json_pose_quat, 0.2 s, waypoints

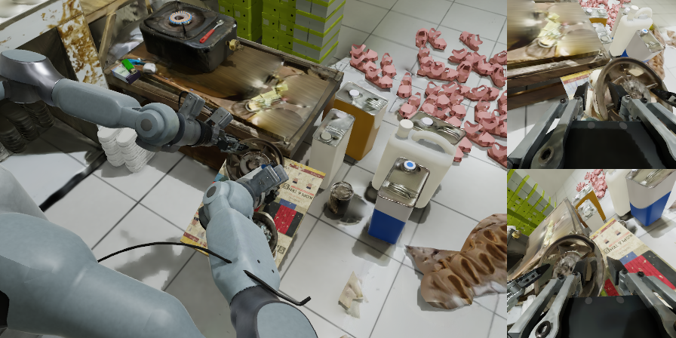R 553 -261 102, 77 10 -63, -26 -85 -45, 37. L 595 -127 122, 69 -28 -67, -26 -96 13, 37. Camera 5 -572 927, 52 35 -78, 56 -83 0
{"right": {"position": [0.553, -0.261, 0.102], "rotation": [0.157, -0.877, 0.219, -0.399], "gripper": 0.037}, "left": {"position": [0.595, -0.127, 0.122], "rotation": [0.112, 0.909, -0.096, 0.391], "gripper": 0.037}}

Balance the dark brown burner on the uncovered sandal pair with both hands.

{"right": {"position": [0.552, -0.264, 0.104], "rotation": [0.154, -0.877, 0.220, -0.398]}, "left": {"position": [0.594, -0.127, 0.125], "rotation": [0.110, 0.909, -0.097, 0.390]}}
